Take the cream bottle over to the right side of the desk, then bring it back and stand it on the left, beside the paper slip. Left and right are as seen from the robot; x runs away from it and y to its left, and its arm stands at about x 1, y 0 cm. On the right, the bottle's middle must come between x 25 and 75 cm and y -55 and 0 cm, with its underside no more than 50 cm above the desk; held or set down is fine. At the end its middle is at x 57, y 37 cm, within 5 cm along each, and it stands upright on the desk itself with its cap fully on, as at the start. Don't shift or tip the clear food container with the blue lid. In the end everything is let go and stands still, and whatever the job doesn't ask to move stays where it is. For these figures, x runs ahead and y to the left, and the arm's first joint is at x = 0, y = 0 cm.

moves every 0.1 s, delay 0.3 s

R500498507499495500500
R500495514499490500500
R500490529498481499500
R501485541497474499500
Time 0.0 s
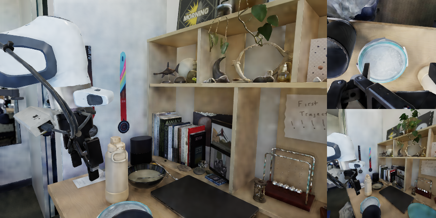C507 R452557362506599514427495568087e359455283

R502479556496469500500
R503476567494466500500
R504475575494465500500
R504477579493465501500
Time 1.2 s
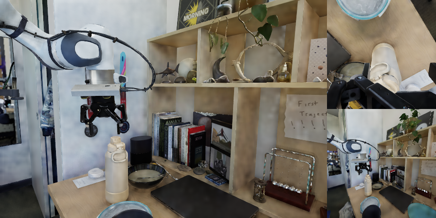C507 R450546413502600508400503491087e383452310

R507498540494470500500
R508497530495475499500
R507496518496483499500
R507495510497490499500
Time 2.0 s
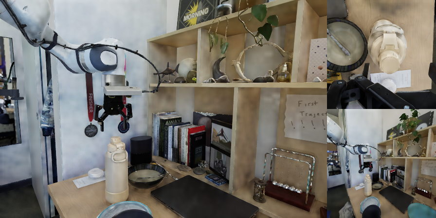C507 R451548436498600501416499445087e394458331

R502496501
R501498501
hold
hold
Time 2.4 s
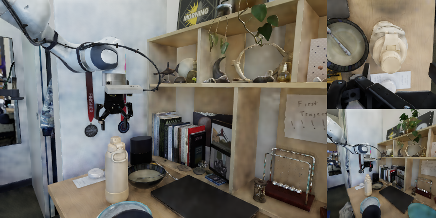C507 R452547436500600500417500444087e395458332

hold
hold
hold
hold
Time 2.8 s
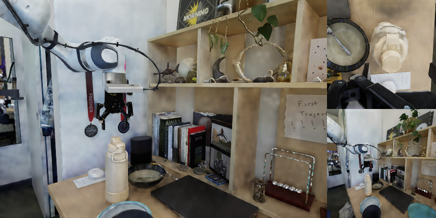C507 R452547436500600500418500443087e395458332

hold
R501509501
R503519502500502500500
R503531503500503500500
R504537504501504500500
R504538504501505500500
R504530502502505499500
R503524501502505499500
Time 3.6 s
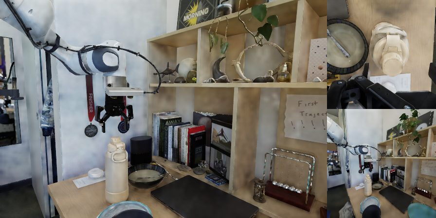C507 R452552437499600498418498443087e396460334

R503519500502504499500
R502516499502504499500
R502514498502504499500
R502514498502504499500
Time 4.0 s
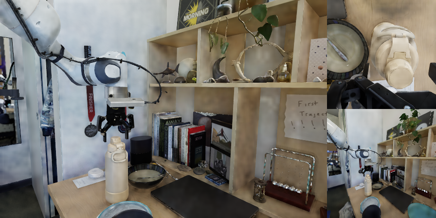C507 R452560438499600498417498444087e398461337

R503511498502504499500
R503511499503504499500
R503511499503504498500
R503511498502504499500
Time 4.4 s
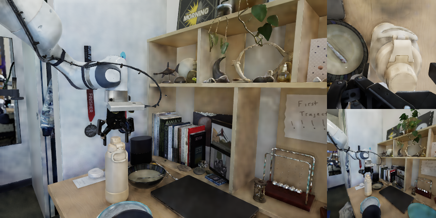C507 R452564437499600497417497444087e398462338

R502509498502504499500
R503506498502504499500
R503504498502504499500
R503503498502504499500
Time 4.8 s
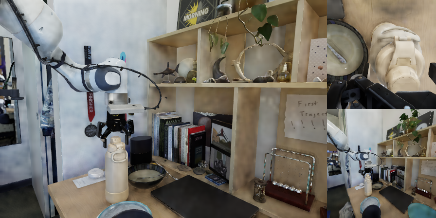C507 R452566438499600498417498444087e398462338

R503503498502504499500
R503503498502504499500
R502503498502503499500
R501502498
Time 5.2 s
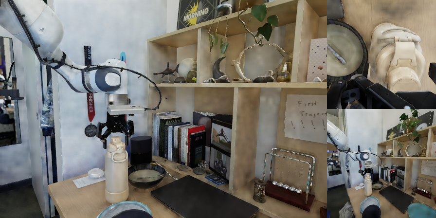C507 R452566438499600498417498444087e399462339

R500500498
R499498498
R498497498
R498496498
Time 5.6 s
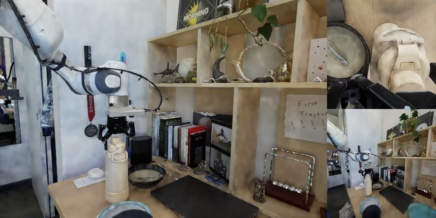C507 R453568438500600499415499447087e399462338

R499498499
hold
hold
hold
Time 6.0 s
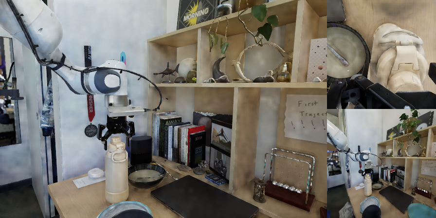C507 R453567437500600500415500447087e398462338

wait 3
R500500501500500500460
R500500501500500500460
R500500501500500500460
R500500501500500500460
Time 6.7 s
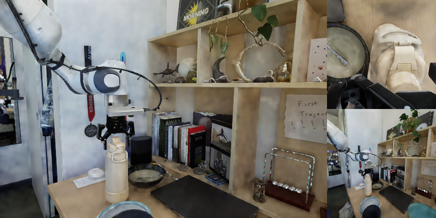C507 R453567437500600500415500447084e398462337

R500500501500500500460
R500500501500500500460
R500500501500500500460
hold
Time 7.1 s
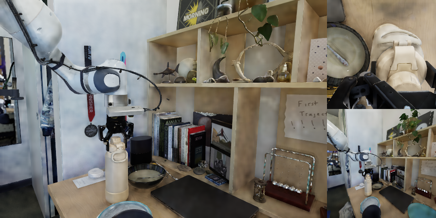C507 R453567437500600500415500447069e398461337

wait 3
R500493501
R500485501
R500470501
R500455501
R502433498
R505416494
R514412480
R523415468
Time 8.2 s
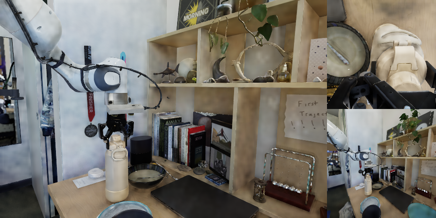C507 R453562437500600499415499447069e397461336

R534432454
R541448444
R546466438
R546477436
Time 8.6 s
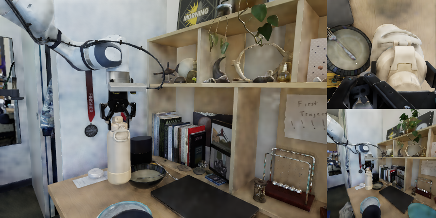C507 R457543433500600500414500448069e396458331

R544485435500497501490
R541488435500497501490
R540488435501497501490
R540487436501497501490
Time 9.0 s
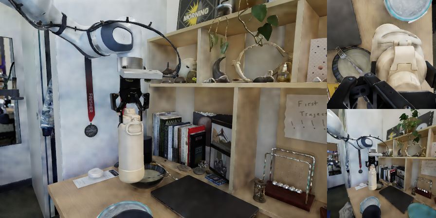C507 R475535414501600499414500449069e396456324

R540486437502496501490
R541485437502496500490
R537485443502497500490
R534486448502497500490
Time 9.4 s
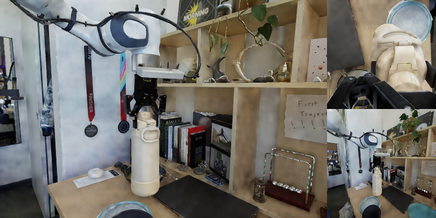C507 R488536397500600498414499449069e397455320

R527486458502497500490
R523486467502496500490
R517486478503496500490
R513485485503497500490
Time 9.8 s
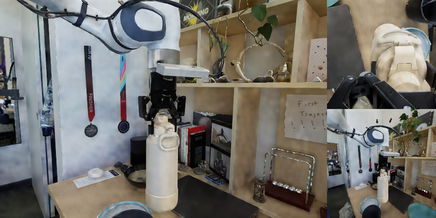C507 R502535377500600498414499449069e400455317

R508485494503497500490
R505485500503497500490
R504485503503497500490
R503485504503497500490
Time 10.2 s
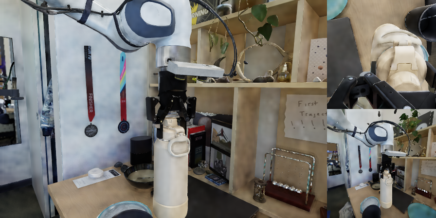C507 R506536370500600497414499449069e400455315

R503486504503497500490
R502487503502498500490
R500491501
R499495500
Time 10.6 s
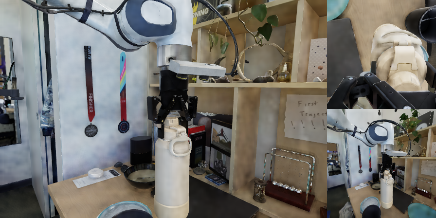C507 R507534371501600499415500448069e400455315

R498499500
R498501500
R498502500
R499502501
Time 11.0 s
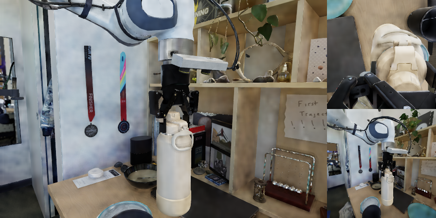C507 R507531371500600500415500447069e401455315

hold
hold
hold
hold
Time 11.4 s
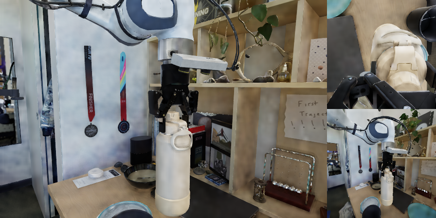C507 R507531371500600500415500447069e401455315

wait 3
R495500505
R491500511
R481500522
R473500531
R462500543
R453500551
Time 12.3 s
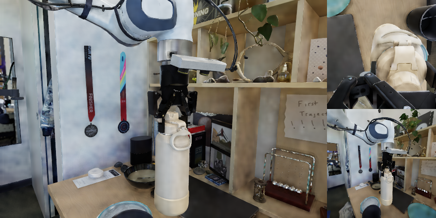C507 R506532373500600500416500446069e400455316

R448499554
R446498554
R446497553
R448498551
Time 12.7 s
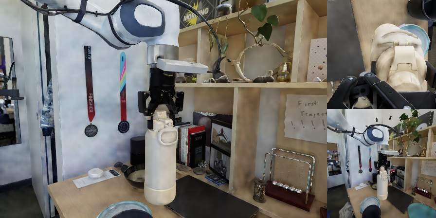C507 R497532386499600499416499445069e399455318

R449498550
R451498550
R452499551
R454499553
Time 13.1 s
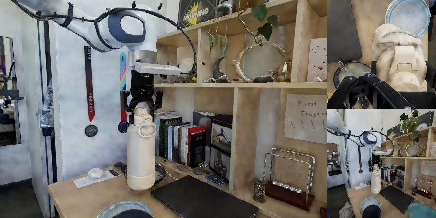C507 R479532407499600500416499445069e396455321

R456499556
R458500558
R460504559
R461508559
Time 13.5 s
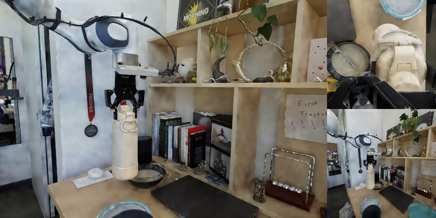C507 R462532422499600500416499445069e394456325

R462516558
R464522557
R468533553499502498490
R473541550499502497490
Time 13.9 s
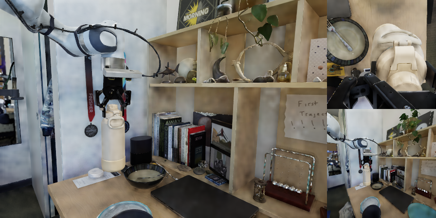C507 R449534437498600501416499445069e394458331

R482548541500502497490
R489551532500502497490
R497548522500502497490
R501543514500502497490
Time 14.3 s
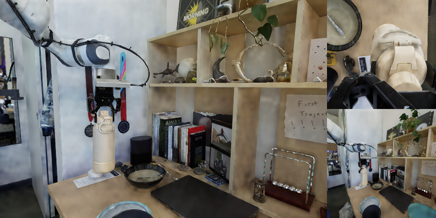C507 R435545453497600500416497445069e395463341

R504535508501502497490
R504528505501501496490
R503521502501501496490
R502516500501501496490
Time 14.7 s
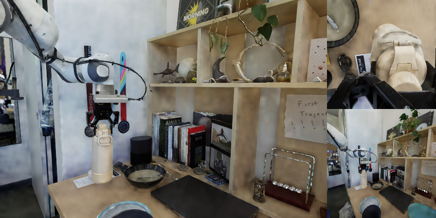C507 R433558458497600499416497446069e396467347

R501511499501501497490
R501508498500501497490
R501505498500501497490
R502503499501501497490
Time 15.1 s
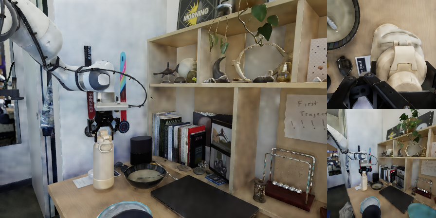C507 R433566460497600499416497446069e397469350

R502502499501501497490
R502502499501501497490
R502502498500501497490
R502502498500501497490
R501502498
R501502497
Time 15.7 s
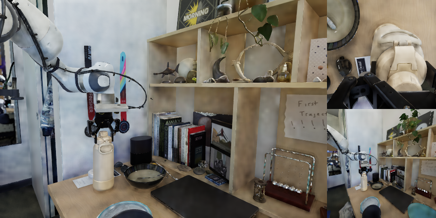C507 R433567460498600499416498446069e397469350

R501501497
R502501496
R502501496
R502501497
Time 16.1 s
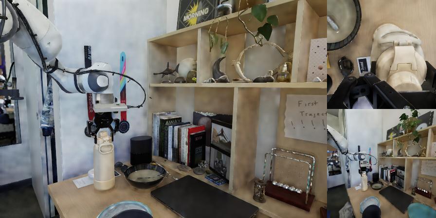C507 R433567460500600500415500447069e397469350

R501501497
R500501498
R499501499
hold
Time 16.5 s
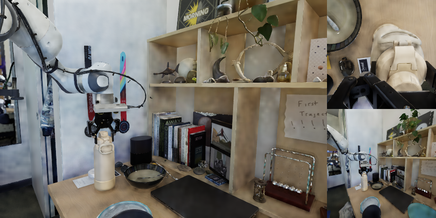C507 R434567459500600500415500447069e398468349

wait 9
R499501499500500500519
R499501499500500500519
R500501499500500500519
R500500500500500500511
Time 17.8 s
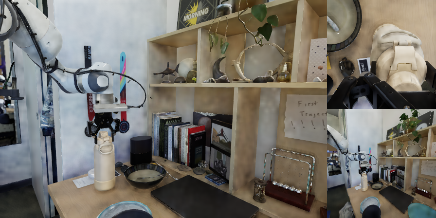C507 R434567459500600500415500447069e398468349

hold
hold
hold
hold
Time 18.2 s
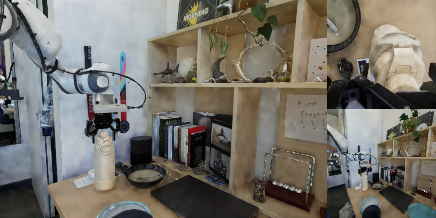C507 R433567459500600499415500447087e397468349

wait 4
R500492501
R500483501
R500467501
R500454500
R498443498
R497439495
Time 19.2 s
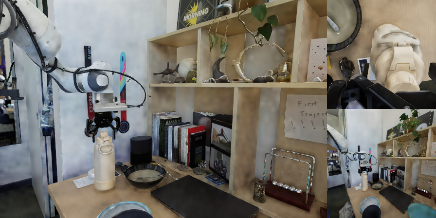C507 R434564459500600500415500447087e397467348

R493446489
R490456485
R489469484
R488479485
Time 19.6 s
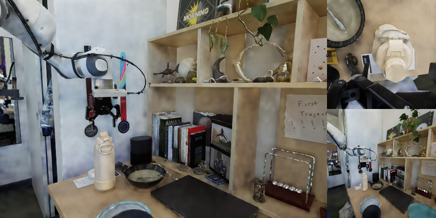C507 R434549458501600500415501447087e395465345

R490490489
R491498493500499503500
R492502496500499503500
R492503498500499503500
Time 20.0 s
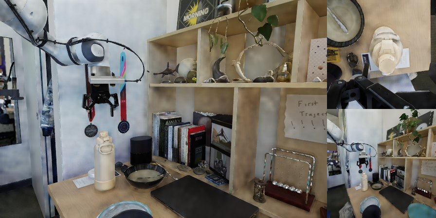C507 R433538453503600500415502447087e393461340

R493502499500499503500
R493501500500499503500
R494501500500499503500
R496500500
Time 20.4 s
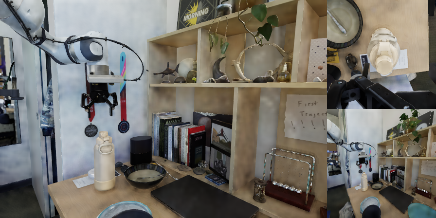C507 R432538452503600499415502447087e393461339

R498500499
hold
hold
hold
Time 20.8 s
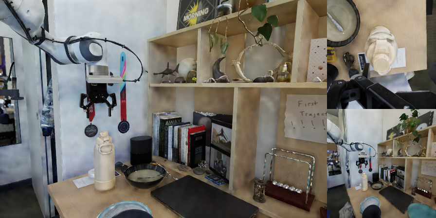C507 R431538453501600500415500447087e393461339

hold
hold
hold
hold
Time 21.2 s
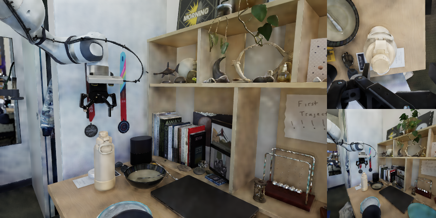C507 R431538452500600499415500447087e393461339

hold
hold
hold
hold
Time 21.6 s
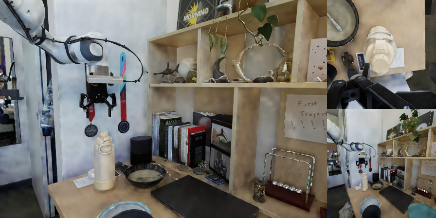C507 R431538452500600499416500446087e393461339

hold
hold
hold
hold
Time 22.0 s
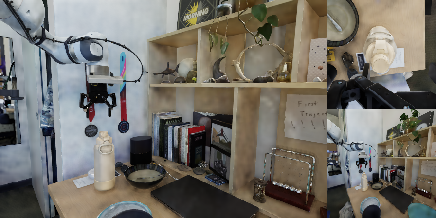C507 R431538452500600499416500446087e393461339

hold
hold
hold
hold
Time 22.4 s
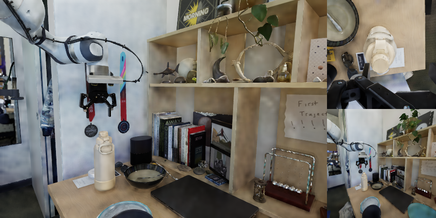C507 R431538452500600499416500446087e393461339

done
